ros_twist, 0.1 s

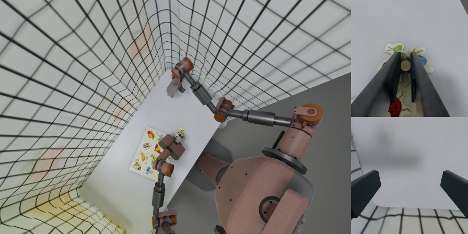R 575 -273 88, 0 -1 -100, -5 100 -1, 78. L 386 -45 54, -9 -64 -76, -99 13 0, 11. Camera 398 -6 1213, 7 -11 -99, -83 -57 0

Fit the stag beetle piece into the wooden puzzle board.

right_twist: {linear: {x: 0.000, y: 0.000, z: 0.000}, angular: {x: 0.00, y: 0.00, z: 0.00}}
right_gripper: {position: 0.078}
left_twist: {linear: {x: 0.016, y: 0.327, z: -0.001}, angular: {x: 0.02, y: -0.03, z: 0.56}}
left_gripper: {position: 0.000}
